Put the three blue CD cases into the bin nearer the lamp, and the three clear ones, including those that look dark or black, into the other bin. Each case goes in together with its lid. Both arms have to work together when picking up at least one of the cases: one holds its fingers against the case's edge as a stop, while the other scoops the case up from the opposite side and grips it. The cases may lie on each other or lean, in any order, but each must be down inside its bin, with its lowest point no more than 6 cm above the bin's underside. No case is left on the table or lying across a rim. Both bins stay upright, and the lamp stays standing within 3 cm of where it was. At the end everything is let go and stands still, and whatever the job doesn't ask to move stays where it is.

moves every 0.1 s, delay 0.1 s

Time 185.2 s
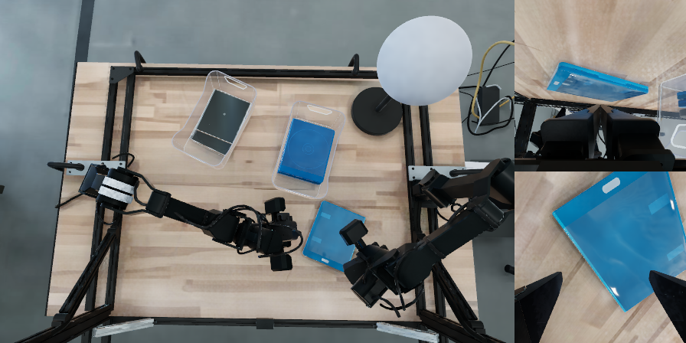C579 R570745240486598517443478579079 L532744251580560502492507599000

R492500493504489501500 L504510497503502499500
R494500495503492500500 L503507497502502499500
R496502497502494500500 L502505498502501499500
R497504498501495500500 L502503499
R498505499502495500500 L501504498502501500500
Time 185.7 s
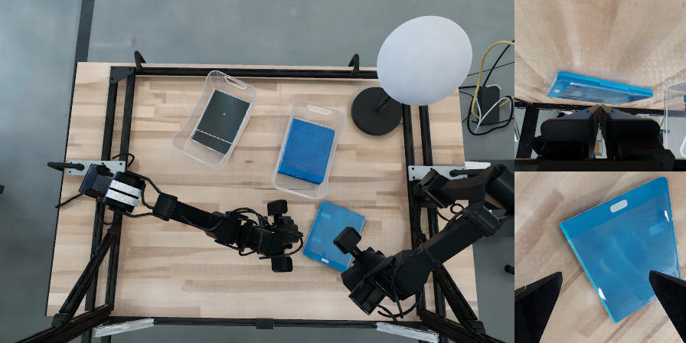C579 R567745238482597519432474569079 L534747250581559503494503600000

R498505498502496500500 L501505498
R498504498502496500500 L501505499502501499500
R497504498501496500500 L501505499
R498503500501497500500 L500504500
R499502500 L500503500
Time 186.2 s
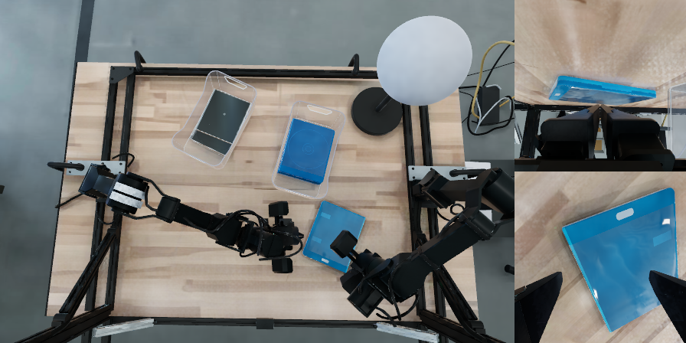C579 R566747237481596519428473564079 L534749249581558503495501600000

hold
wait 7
R502500506500496500500 L500502502501497501500
R503500511500492500500 L501503504501493501500
R500507509500494500500 L503511502500495500500
R498515504 L503520499
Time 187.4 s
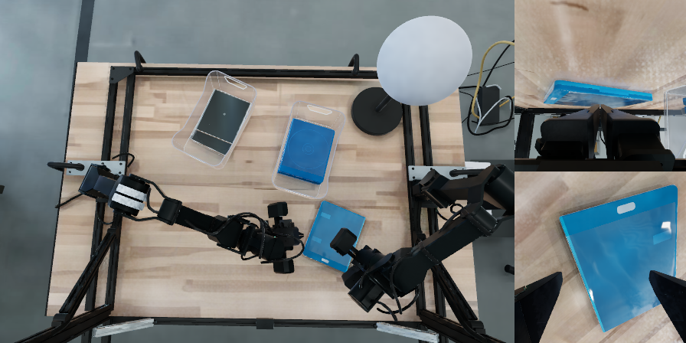C579 R567748240480596519423473558079 L535751250581558509489500599000

R494515502 L504519499
R493513502 L506511499
R489507504 L505506499
R485503506 L503505499
R491504504 L501505500
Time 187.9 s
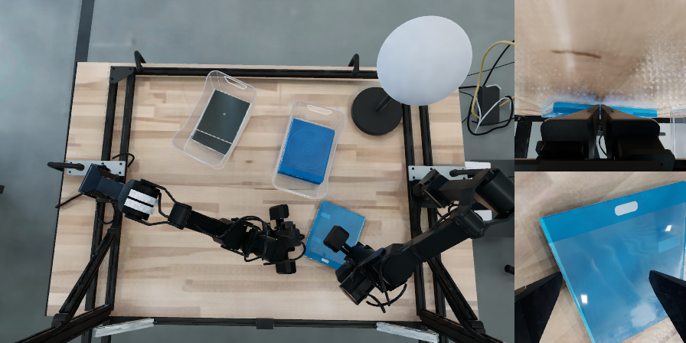C579 R562754242480596518424473559079 L536757249581558508490500599000

R499506500 L501503501
R497503501 L501503501
R493500503 L500502500
R492497504 L500502500
R490495504 L500503500
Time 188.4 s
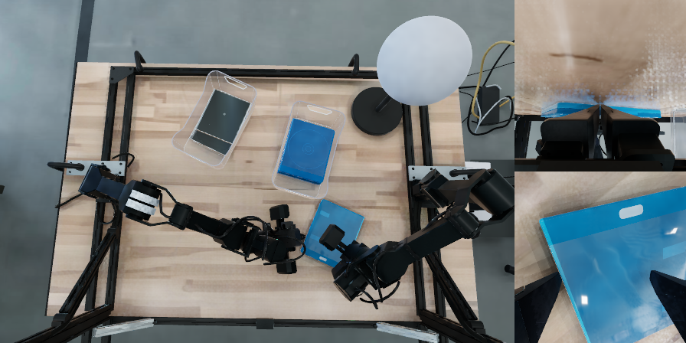C579 R562755242483597517422477558080 L537757249581558509489500599000

R489493505496501506500 L500502500
R488491506490502511500 L500502499
R490489507487504513500 L500502499
R491487506487506514500 L500503499
R490487506486505514500 L500502498
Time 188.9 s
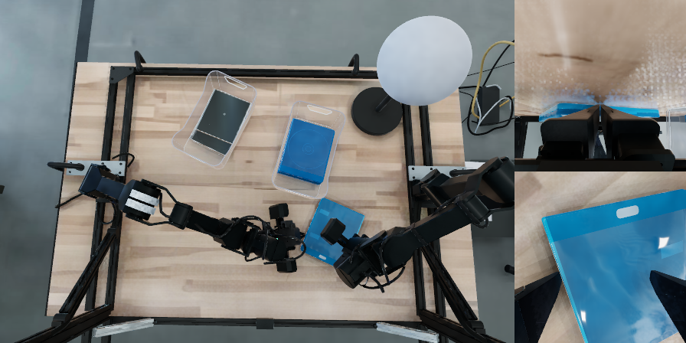C579 R562753243474597501425479563080 L536757250581558510488499599000

R490488505485504514500 L501502498
R490490505485501514500 L501502498
R489491505485498513500 L501502498
R488491504488494511500 L501502497
R488490503490491510500 L501502497
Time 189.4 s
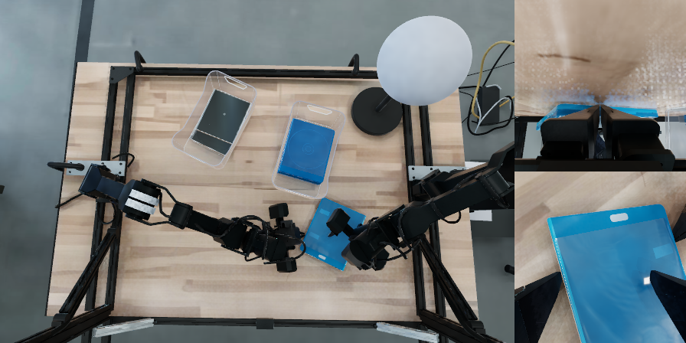C579 R561751243459587472424485563080 L536757250581558511488499599000

R488489501495488508500 L501501497
R488489501499487506500 L501502497
R488488500505487505500 L501501498
R490488499509487504500 L501502497
R492486499514491507500 L501502497
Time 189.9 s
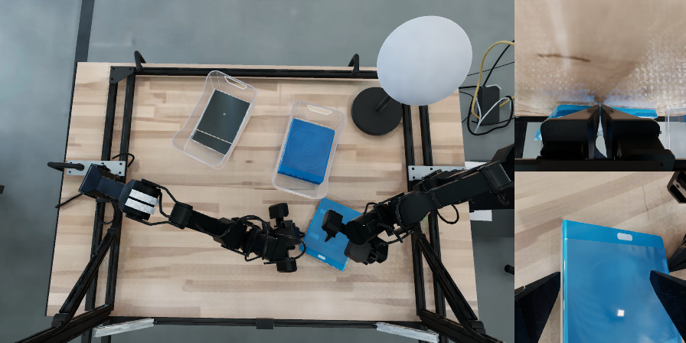C579 R558746241463585463412480543080 L536757250581558511488499599000

R493487500516495509500 L501502497
R494485501517500513500 L501502497
R494483501516503514500 L501501496
R494483503515505516500 L500502497
R495485503513505516500 L500502498
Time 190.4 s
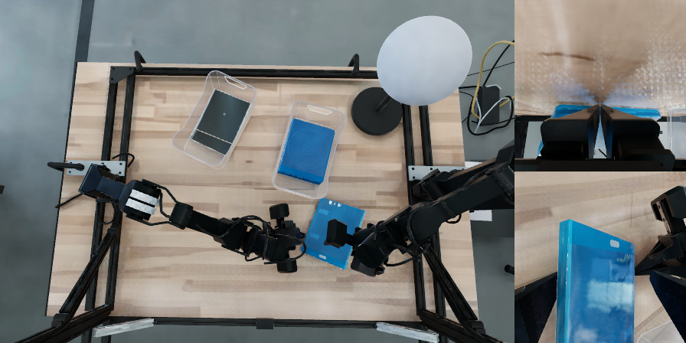C579 R555739242444582489420449533080 L537757249581557509489500599000

R500492500508503509500 L499503499
R499493500508503509494 L500502500
R497492501508504510494 L499502500
R498494501507503508500
R498498502508505505477
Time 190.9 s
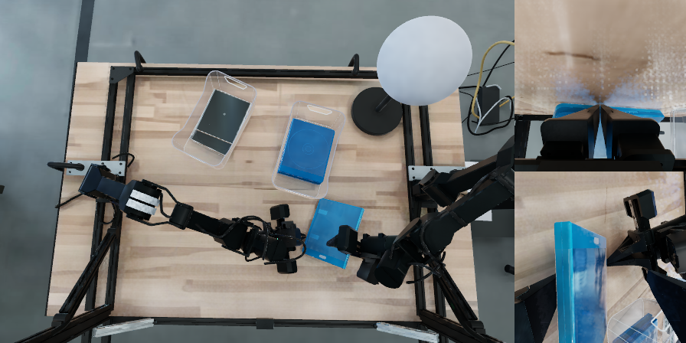C579 R555736243432574502430435528075 L537757249581557509489500599000

R498502501509506503477
R498502501509508501462 L500502501
R498503500509509500474
R500503500505506500460
R501503499501503500470
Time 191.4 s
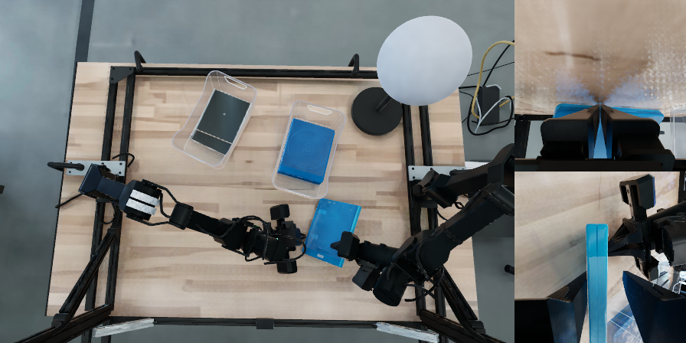C579 R554737243432571520434429527017 L537757249581557509489501599000

R501502500500501500483
R500500501500500500486
R499500501500500500486
R500500501500500500486
hold
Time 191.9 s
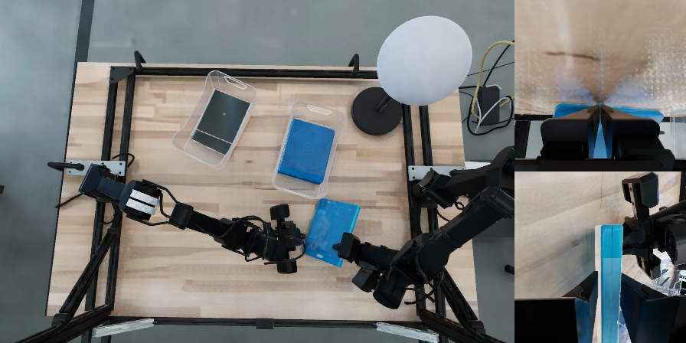C579 R555738242433571520434430527015 L537757249581557509489501599000

hold
hold
R508494508 L499497500500500500514
R517488516 L497494500500500500511
R521481520500499500490 L496493501500500500519
R522480521 L497493501500500500511
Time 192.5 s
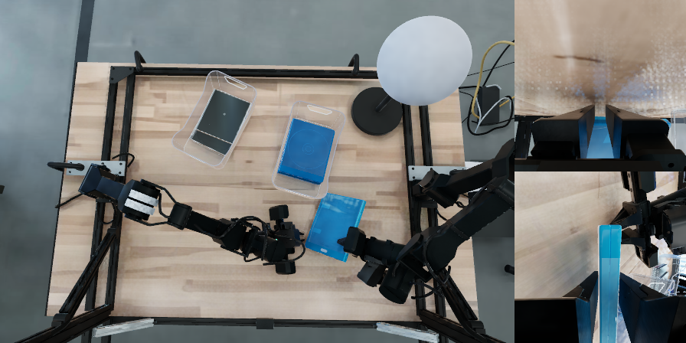C579 R561733249432571520434430527014 L535757249580559508490500600018

R520481520501498499490 L499491500500500499507
R517480521 L500490500500500499510
R515478523 L500489500500499499510
R515476524500498499490 L500488500499499499506
R510484516 L501491500
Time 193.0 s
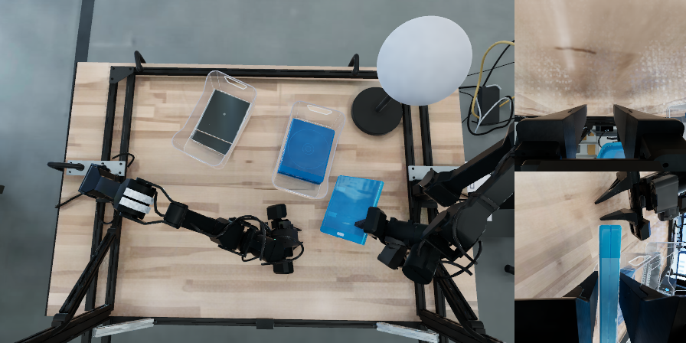C579 R568723259433571520433430526014 L534755249580560508490499600031

R507484516 L501490501500500498509
R506478520 L500489501500500498509
R507473525500499499490 L500488501500500498505
R505482516 L500490501
R501483516 L500489501499499499508
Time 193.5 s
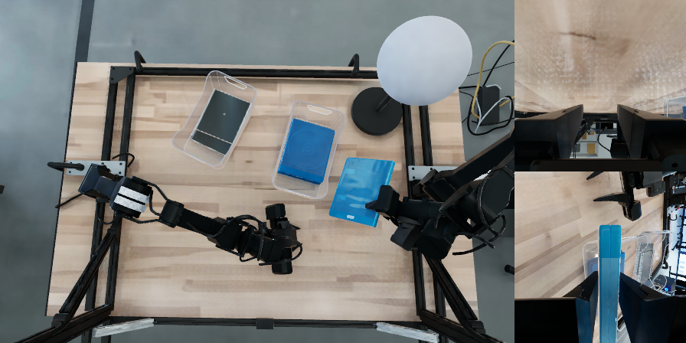C579 R571713269434572519432431524014 L533752249580559508490500600039

R497478521500498500490 L500490501499500499508
R496473526 L500489501500500498505
R498482516 L501491500
R493484515 L501490500500499499507
R488481520500499499490 L501489500499499499507
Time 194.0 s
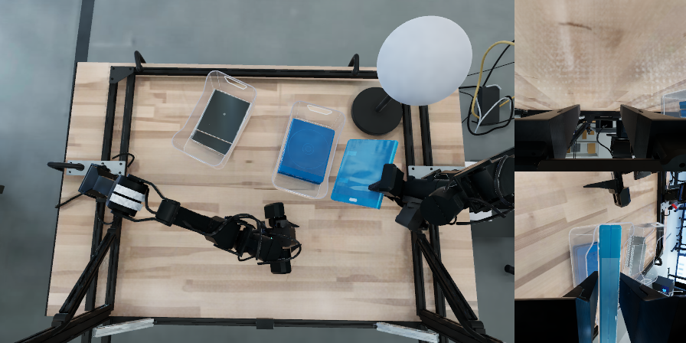C579 R570704279434572519432431525014 L532751249580560508490499600049

R484477524 L500489501499499499505
R490484515 L501490501
R485488515499498500490 L501492501500500498506
R477489517 L500493501500500498506
R472486520 L500491500
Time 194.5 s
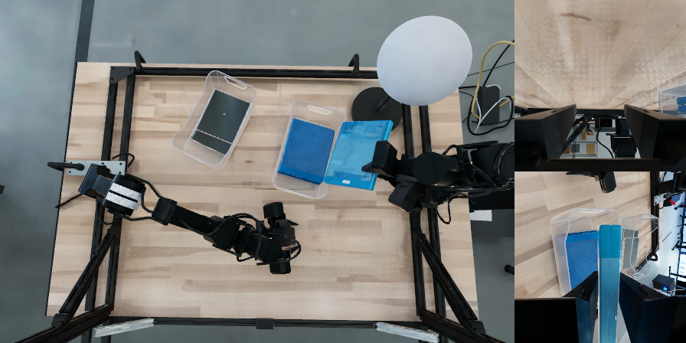C579 R560695290434574516430432523014 L531748250580559508490500599058

R482491512 L501492501
R480501510500499500490 L501492501500500499506
R473509511501498500490 L501492501500500499505
R467510514 L501491500
R480506506 L501492501
